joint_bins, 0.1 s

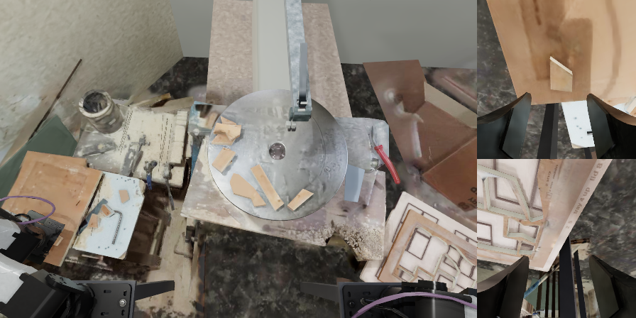R joints -98 156 66 2 0 5, -39 -600 -251, 0 -3 -100, -97 23 -1, 70. L joints 57 165 46 52 -5 -7, 144 550 -278, 15 39 -91, 91 -41 -2, 66. Camera 55 1 738, 32 0 -95, 1 -100 0

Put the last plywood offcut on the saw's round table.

128 128 128 128 128 128 207 128 128 128 128 128 127 191
